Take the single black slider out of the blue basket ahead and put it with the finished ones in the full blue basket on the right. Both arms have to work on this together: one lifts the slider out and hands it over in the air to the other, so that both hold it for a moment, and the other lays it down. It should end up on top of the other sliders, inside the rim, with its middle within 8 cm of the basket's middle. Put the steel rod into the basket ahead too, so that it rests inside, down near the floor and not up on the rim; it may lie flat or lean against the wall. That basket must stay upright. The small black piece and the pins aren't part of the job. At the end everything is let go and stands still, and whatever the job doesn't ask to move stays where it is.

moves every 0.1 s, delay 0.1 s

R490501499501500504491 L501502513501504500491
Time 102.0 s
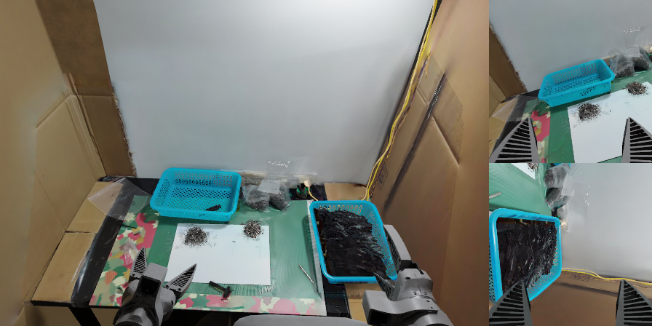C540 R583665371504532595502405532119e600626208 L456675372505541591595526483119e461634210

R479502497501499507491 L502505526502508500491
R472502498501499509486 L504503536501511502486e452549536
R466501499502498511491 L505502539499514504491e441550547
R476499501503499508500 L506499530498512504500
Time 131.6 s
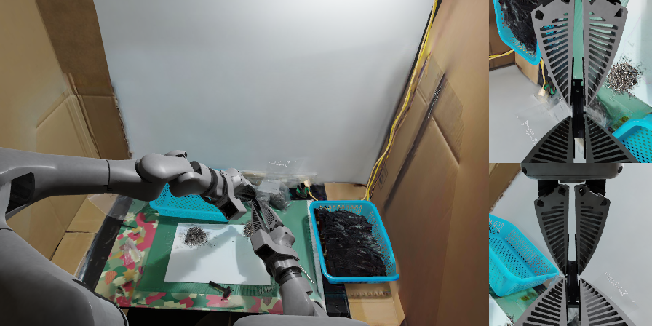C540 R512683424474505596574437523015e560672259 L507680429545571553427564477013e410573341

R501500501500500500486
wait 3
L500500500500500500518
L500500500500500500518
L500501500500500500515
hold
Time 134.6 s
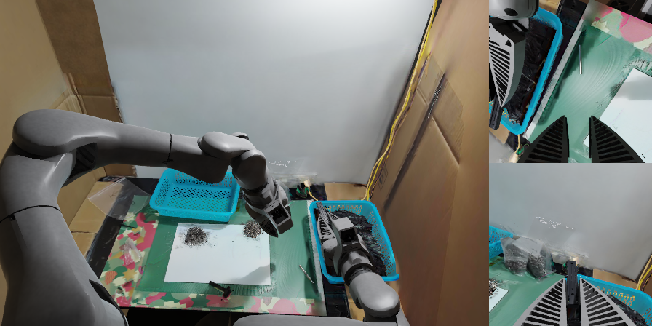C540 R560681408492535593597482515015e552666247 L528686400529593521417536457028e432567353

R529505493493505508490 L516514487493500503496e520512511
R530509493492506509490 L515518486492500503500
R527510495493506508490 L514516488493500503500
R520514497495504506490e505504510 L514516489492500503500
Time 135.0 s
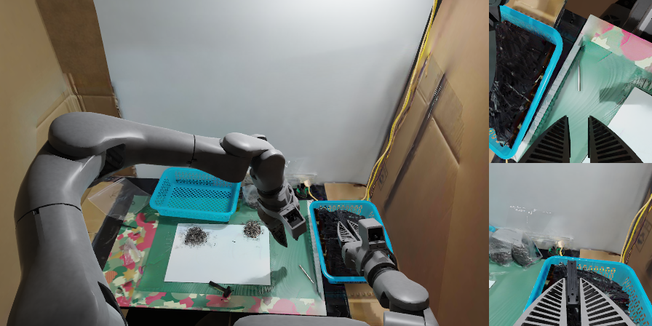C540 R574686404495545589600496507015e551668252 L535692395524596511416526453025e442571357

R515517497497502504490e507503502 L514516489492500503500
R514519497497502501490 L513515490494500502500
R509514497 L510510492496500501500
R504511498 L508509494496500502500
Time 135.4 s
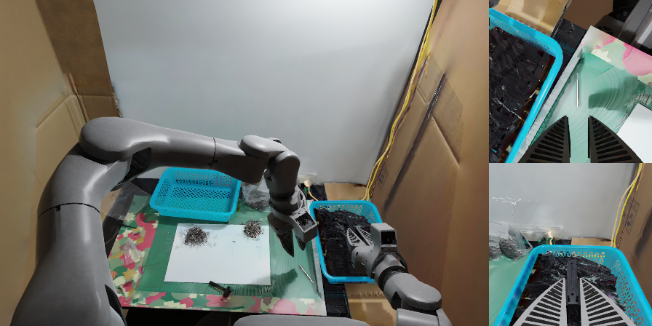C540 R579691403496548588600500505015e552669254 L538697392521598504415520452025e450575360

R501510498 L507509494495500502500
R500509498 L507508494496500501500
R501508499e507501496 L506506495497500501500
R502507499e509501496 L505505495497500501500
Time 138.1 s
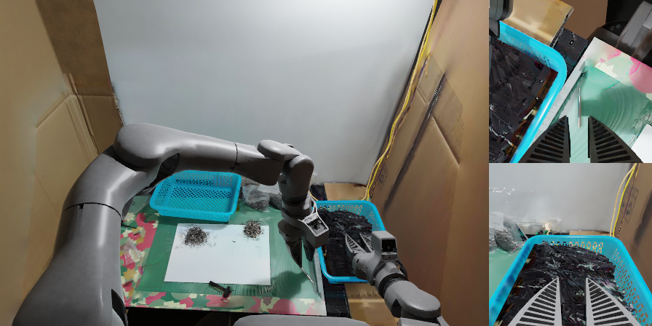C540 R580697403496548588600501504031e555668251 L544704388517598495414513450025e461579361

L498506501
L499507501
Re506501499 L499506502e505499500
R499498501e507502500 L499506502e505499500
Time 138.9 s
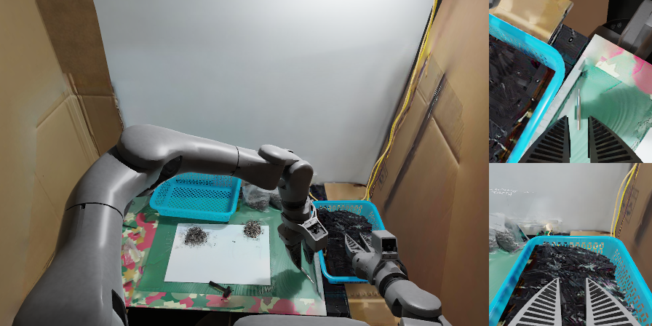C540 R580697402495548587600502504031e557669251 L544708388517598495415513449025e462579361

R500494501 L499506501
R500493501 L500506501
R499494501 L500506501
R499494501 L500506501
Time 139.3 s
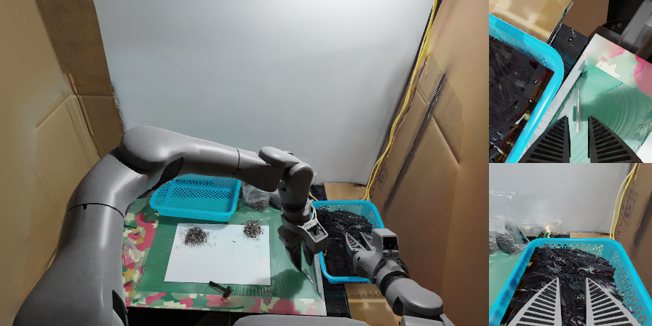C540 R580695402495548587600502504031e557669251 L544709388517598495415513449025e463580361

R499494501 L499506501
R499494501 L499506501
R499494501 L500506501
R499494501 L500506500
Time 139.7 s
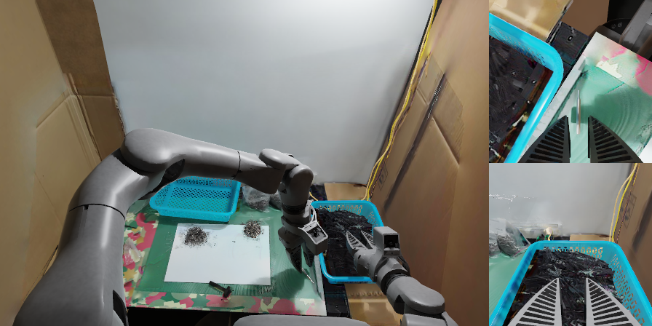C540 R580693402495548587600502504031e557669252 L544711388517598495415513449025e463581361

R498494501 L499505500
R499494501 L499505501
R500494500 L499505501
R500494500 L499504501
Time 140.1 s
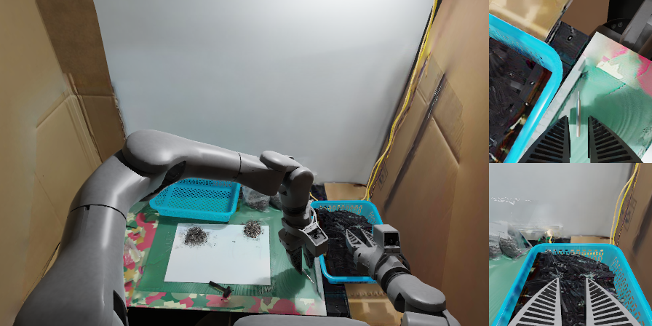C540 R579691402495548588600502504031e557670253 L544712387518598495415513449025e464582361

R499494500 L499503501
R499494501 L499504502
R499495501 L499504502
R499494501 L500503500
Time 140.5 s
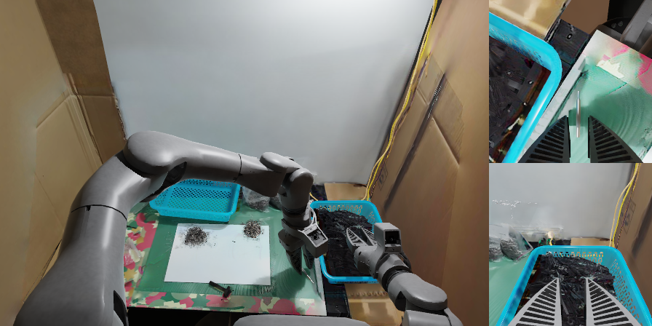C540 R579689402495548587600502504031e558670253 L544713388517598495415513449025e464583361

R499494500 L500502500
R499494500 L500502501
R500495500 L499502501
R500494500 L499502501
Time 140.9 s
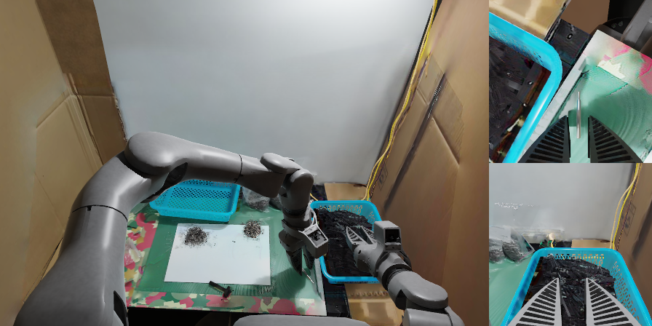C540 R578687402495548587600502505031e558670254 L545714387517598495415513449025e464583361

R499494500 L499502500
R499494501 L499502500
R500494501 L499502501
R499494500 L499503500
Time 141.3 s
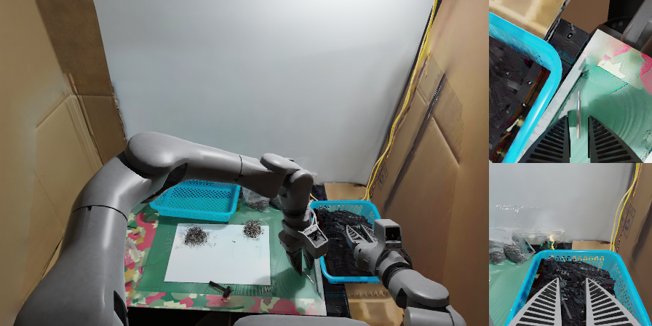C540 R578685401495548587600502504031e558670255 L545714387517598495415513449025e464583361

R499494500 L500503500
R499494500 L500502500
R499495500 L499502501
R501497500 L499503502
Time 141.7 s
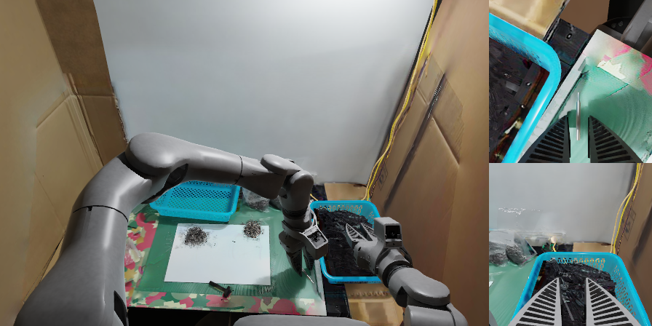C540 R577683401495548587600502505031e558671256 L545714387517598495415513449025e464584361

R502498501 L499503502
R500500500 L500500500
hold
L500499500
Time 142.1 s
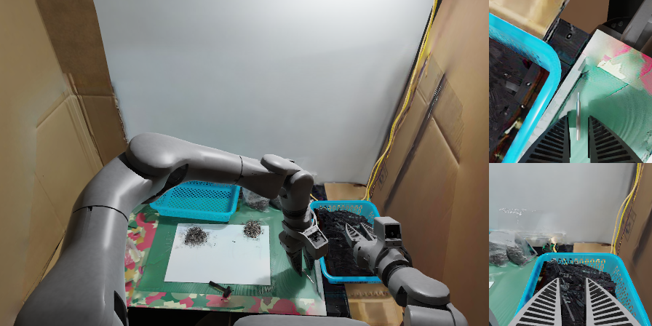C540 R577683401495548587600502505031e558671256 L545714387517598495415512449025e464584361

L499498500
hold
L499500502500500500488
L500501502500500500488
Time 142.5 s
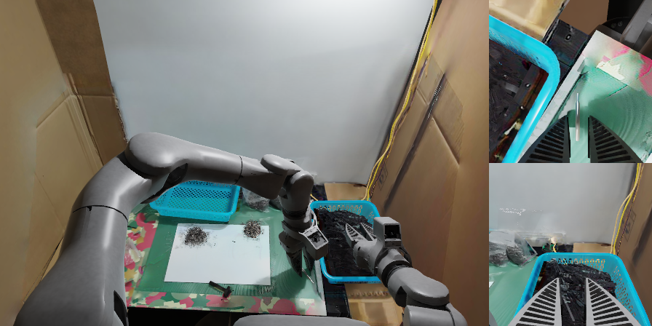C540 R577683401495548588600502505031e558670255 L545714387517598495415513449017e464583361

L500501501500500500493
hold
hold
hold
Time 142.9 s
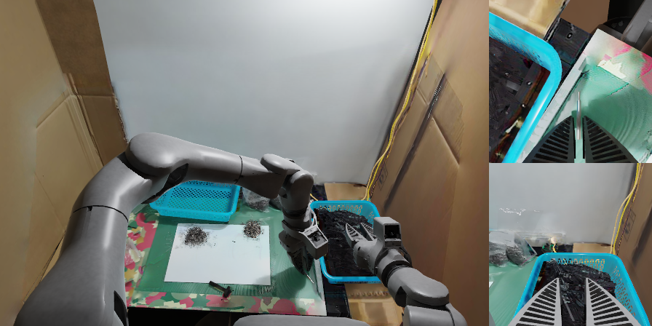C540 R577683401495548588600502504031e558670255 L545714387517598495415513449011e464584361

hold
hold
L499500500500500500489
L499500500500500500489
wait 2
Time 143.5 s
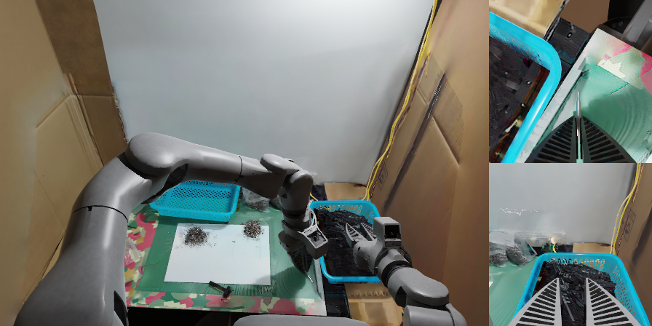C540 R577683401495548588600502504031e558670255 L545714387517598495415513449004e463582361

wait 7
L498486501
L496472502
L488457510501493500496
L478451517502486501496
L467454525502483501496
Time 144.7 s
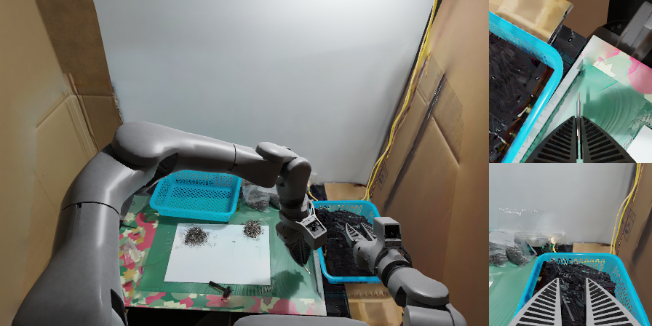C540 R577683401495548588600502504031e558670255 L540701390517599497419512443004e458575360

L462460528503483501496
L464471526502485501496
L469478522502487501496
L471482519502488501496
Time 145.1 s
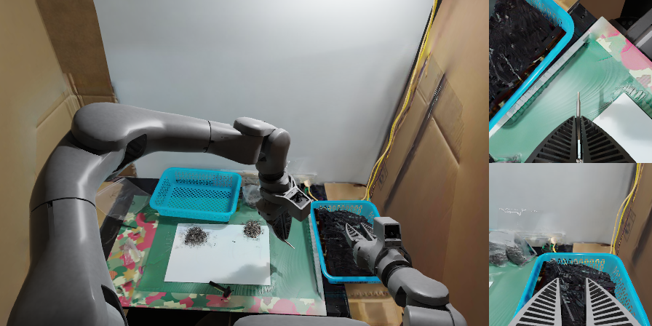C540 R577683401495548588600502504031e558670255 L528690399516599502431513429004e448567357

L480489512501492501496
L479491513500493500496
L473491516500490500496
L469489521501488501496
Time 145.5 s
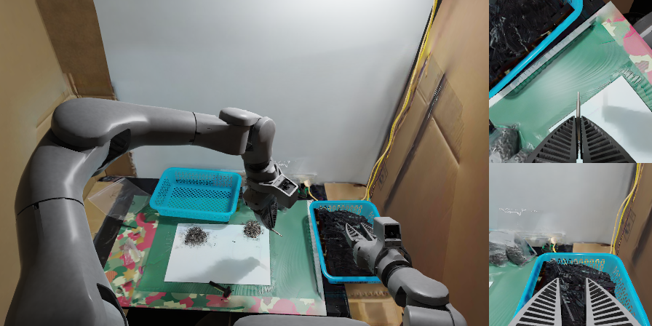C540 R577683401495548588600502504031e558670255 L517685406514599506441513420004e443564355

L479492515501492501496
L479494515501492500496
L472495517501490500496
L468494521501488501496
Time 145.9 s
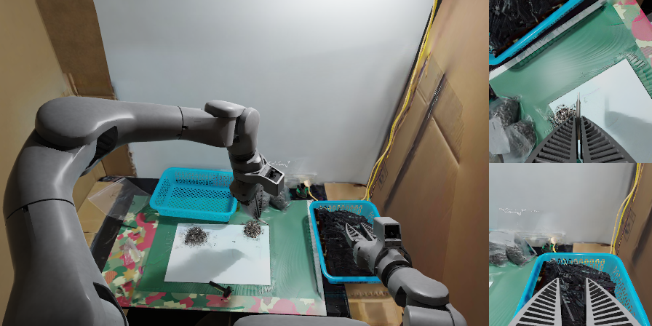C540 R577683401495548588600502504031e558670255 L507683413512599509451514414004e438563354

L479495515501492501496
L479497514501492500496
L472498518501490500496
L467498522501488501496
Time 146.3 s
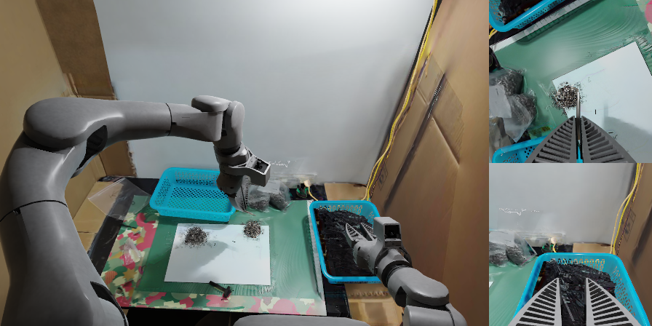C540 R577683401495548588600502504031e558670255 L497682420510599512461515409004e435563353

L479498515501492501496
L479500514501492500496
L473502518501490500496
L468504521501489501496
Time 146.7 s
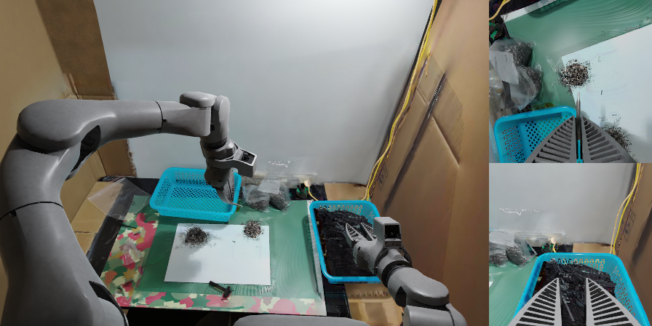C540 R577683401495548588600502504031e558670255 L488682427508599515472516405004e434564353

L479504513500492501496
L479507514501492500496
L475510517501490500496
L470512519501488501496
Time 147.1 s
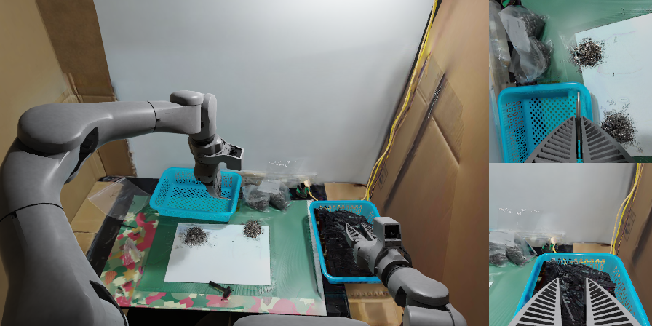C540 R577683401495548588600502504031e558670255 L478684434505598517483518403004e433566353

L480509512500492501496
L483514512500493500496
L481519515500490500496
L479523517501489500496
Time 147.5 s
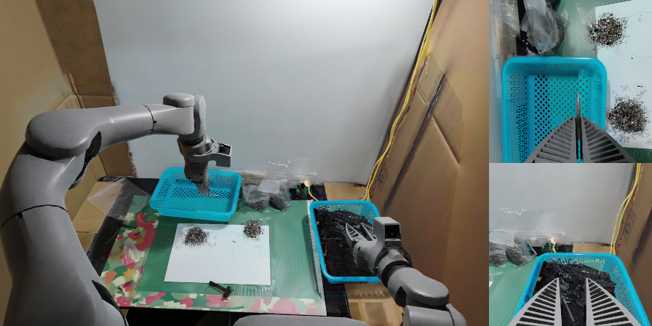C540 R577683401495548588600502504031e558670255 L469689441502598518495518402004e434570355

L487515511501493500496
L492521508500496500496
L495527509500497500496
L496529508
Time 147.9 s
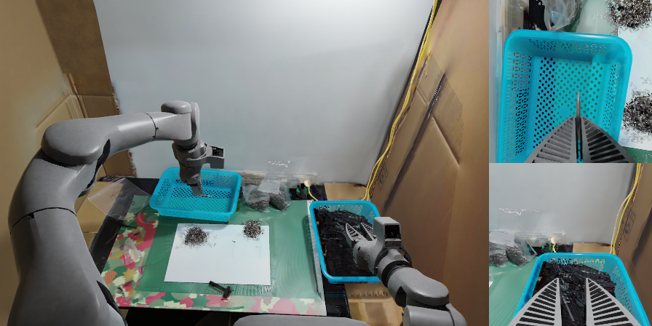C540 R577683401495548588600502504031e558670255 L465696446500598520502520402004e436575357

L499519505
L501516504
L502515504
L501514503
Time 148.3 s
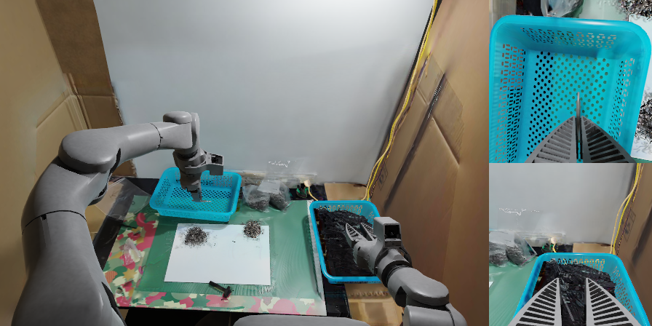C540 R577683401495548588600502504031e558670255 L464705448500598519503519402004e440582359

L501511503
L502509503
L502505502
L502504502
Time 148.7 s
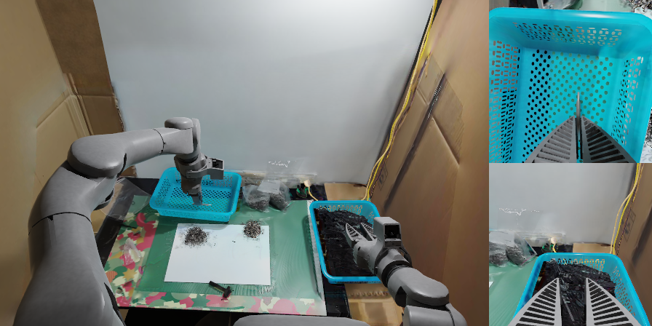C540 R577683401495548588600502504031e558670255 L464709448500598519503519402004e441584360

L501504503
L501505502
L501505502
L502504502
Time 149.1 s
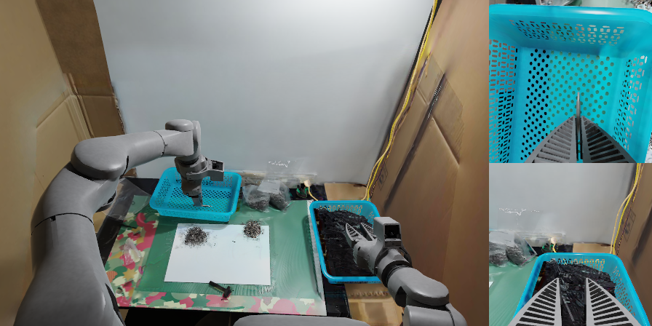C540 R577683401495548588600502504031e558670255 L464711448500598519503519402004e442586360

L502503503
L502502502
hold
hold
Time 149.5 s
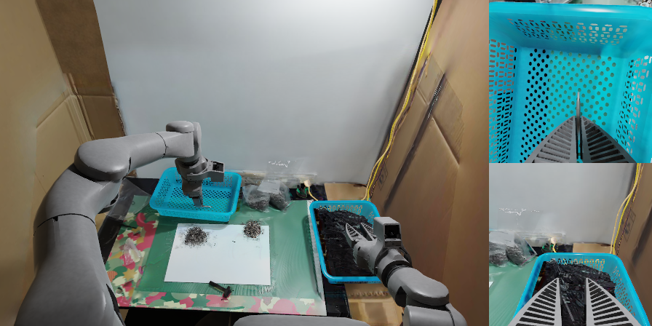C540 R577683401495548588600502504031e558670255 L464712449500598519503519402004e443587360

hold
L501500501500499500518
L501499500500499500518
L500488498500499500514
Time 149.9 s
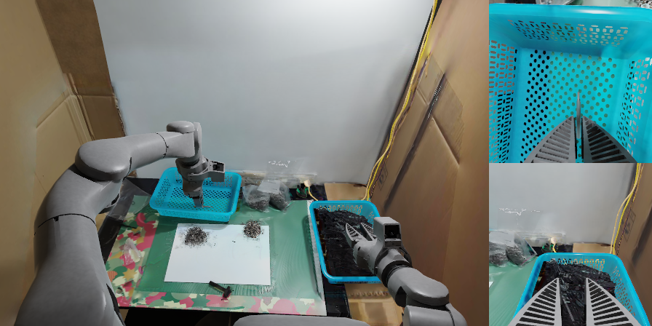C540 R577683401495548588600502504031e558670255 L464712449500598519503519402013e443586360

L500477496
L499463493
L498456490
L499452489
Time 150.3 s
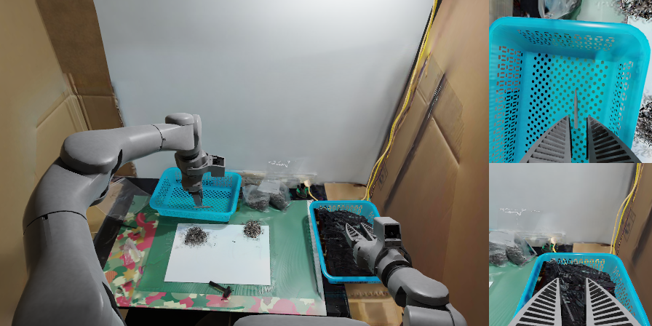C540 R577683401495548588600502504031e558670255 L465703446499598519503519402020e439580359

L499453487
L499459487e481478486
L499464488e484482487
L498480493
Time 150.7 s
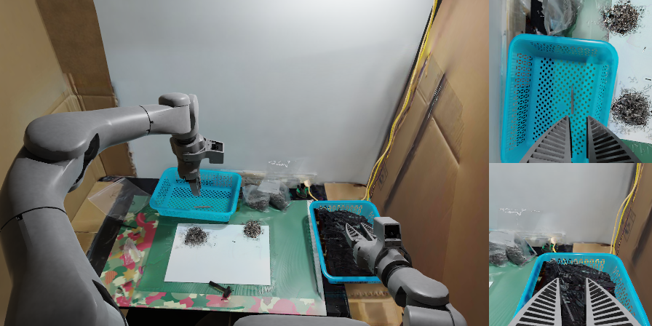C540 R577683401495548588600502504031e558670255 L465685440500598519503519402020e432570354

L498491499
L499498499
hold
hold
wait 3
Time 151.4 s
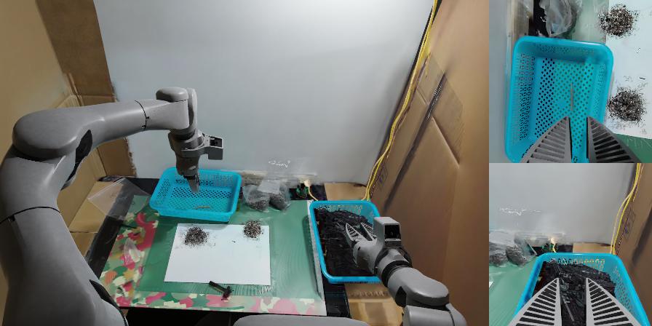C540 R577683401495548588600502504031e558670255 L465682440499598520504520402020e430568353

hold
hold
hold
hold
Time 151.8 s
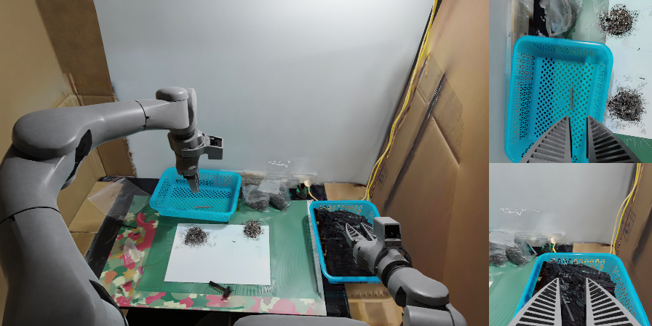C540 R577683401495548588600502504031e558670255 L465682440500598519504519402020e430567353

hold
hold
hold
hold
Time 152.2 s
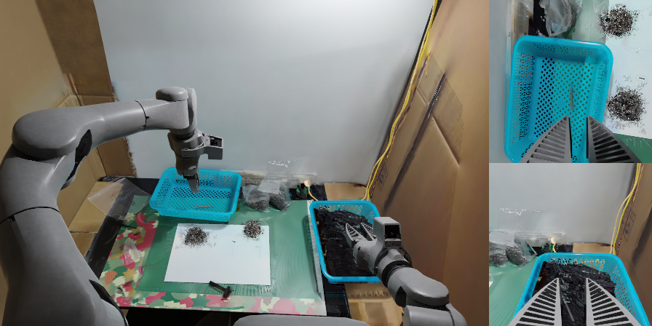C540 R577683401495548588600502504031e558670255 L465682440500598519504519402020e430567353

hold
hold
hold
hold
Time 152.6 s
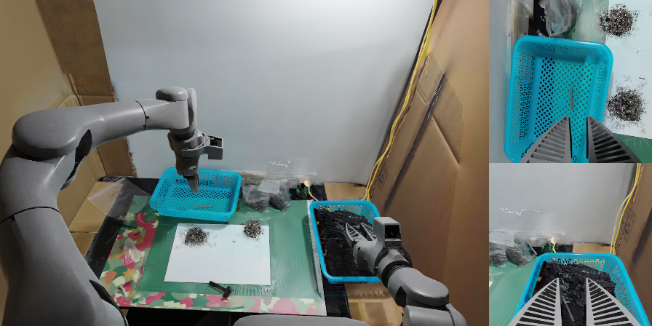C540 R577683401495548588600502504031e558670255 L465682440500598519504519402020e430567353

done
